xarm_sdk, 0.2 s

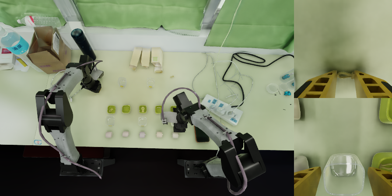R 234 -168 31, 0 19 -98, 100 0 0, 67. L 427 295 12, 1 0 -100, -36 -93 0, 23. Camera 70 -26 903, 32 1 -95, 1 -100 -1
right.set_servo_cartesian([234.5, -167.8, 31.0, 180.0, -11.0, 89.7])
right.set_gripper_position(602)
left.set_servo_cartesian([426.8, 294.8, 12.3, 180.0, -0.6, -21.1])
left.set_gripper_position(210)

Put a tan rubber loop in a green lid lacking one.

right.set_servo_cartesian([236.1, -167.2, 34.6, 179.6, -11.3, 89.8])
right.set_gripper_position(604)
left.set_servo_cartesian([427.1, 294.1, 15.7, 180.1, -0.8, -21.2])
left.set_gripper_position(127)
